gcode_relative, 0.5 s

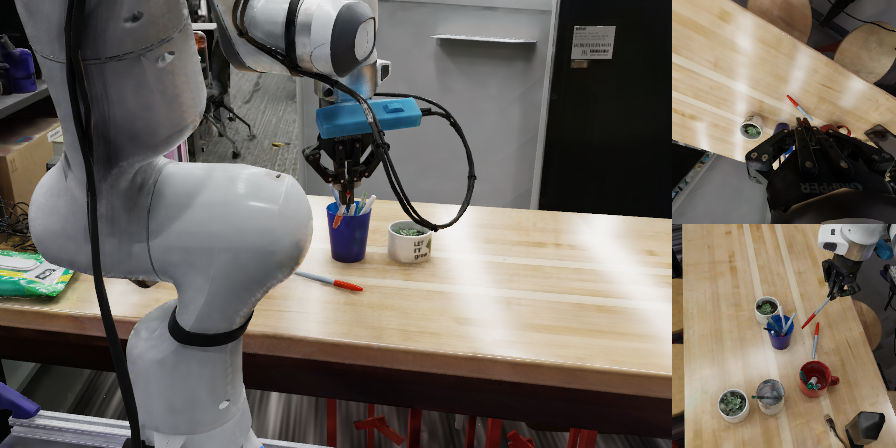R 421 -100 178, 15 0 -99, -39 92 -6, 7. Camera -527 -234 529, 91 14 -38, 16 -99 0

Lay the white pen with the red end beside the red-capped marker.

G91 G1 X4.9 Y-42.3 Z-50.8 A9.3 B-12.1 C11.5 S0.3
